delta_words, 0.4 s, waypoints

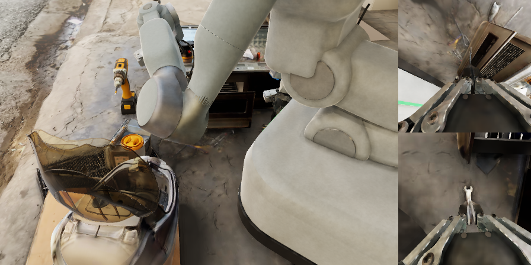R 288 768 958, -21 98 -3, -16 -1 99, 12. L -38 583 876, 26 93 24, -45 -10 89, 3. Camera 795, 0 65 76, 100 0 0

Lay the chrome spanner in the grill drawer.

R right 2 up 24 near 5 tipaway 0 close 12 L left 4 down 7 away 120 tipaway 2 cw 22 tipleft 2 close 3
